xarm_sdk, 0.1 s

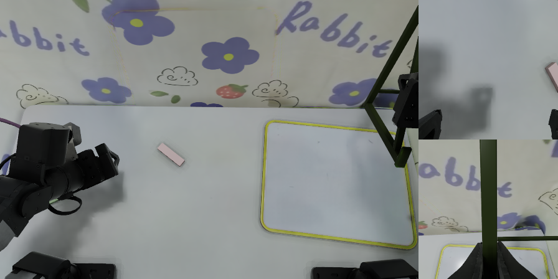R 305 -297 326, 82 -3 -58, -4 -100 0, 9. L 230 255 100, 44 -13 -89, 32 -90 29, 88. Camera 53 -2 715, 37 2 -93, 1 -100 -2
right.set_servo_cartesian([304.6, -297.2, 326.5, -180.0, -54.7, -2.4])
right.set_gripper_position(86)
left.set_servo_cartesian([229.7, 254.9, 100.1, 161.8, -21.0, 26.2])
left.set_gripper_position(838)

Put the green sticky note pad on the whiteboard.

right.set_gripper_position(0)
left.set_servo_cartesian([200.5, 345.8, 77.6, 176.1, -23.5, 25.8])
left.set_gripper_position(846)
